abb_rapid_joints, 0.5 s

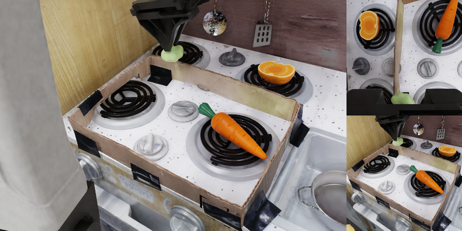R joints 20 104 84 -65 18 111, 355 115 101, 19 -26 -95, -98 0 -20, 15. Camera -20 -160 340, 61 45 -65, 55 -83 -7
MoveAbsJ [19.9,103.7,84.3,-65.1,17.7,110.5], vmax, fine, tool0;
g_MoveTo 15.1;

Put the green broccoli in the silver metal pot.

MoveAbsJ [15.2,99.2,80.1,-65.3,17.4,108.2], vmax, fine, tool0;
g_MoveTo 0.0;
